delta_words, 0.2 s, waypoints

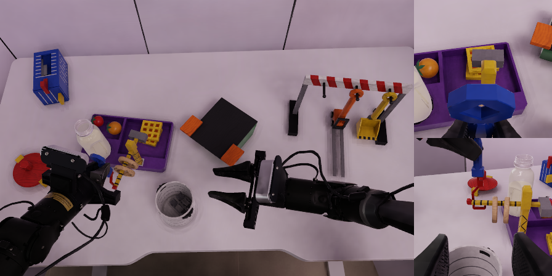R 2 644 221, -96 17 21, 21 2 98, 37. L -227 652 257, 23 62 75, 95 0 -30, 14. Camera 850, -3 90 44, 100 3 0

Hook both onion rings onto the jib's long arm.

R right 0 tipaway 0 open 1 L left 13 up 13 near 5 tipnear 1 ccw 2 tipleft 1 close 14
